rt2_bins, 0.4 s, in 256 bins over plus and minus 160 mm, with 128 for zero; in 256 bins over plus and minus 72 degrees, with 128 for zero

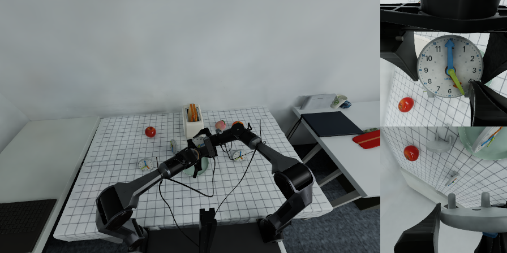R 336 -4 230, 14 79 -60, -82 -25 -51, 92. L 293 8 229, 56 -21 -80, -82 -27 -50, 0. Camera -112 53 874, 67 -2 -74, -6 -100 -2

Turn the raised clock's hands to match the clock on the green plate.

0 128 128 128 128 128 128 55 144 142 136 128 128 128 255
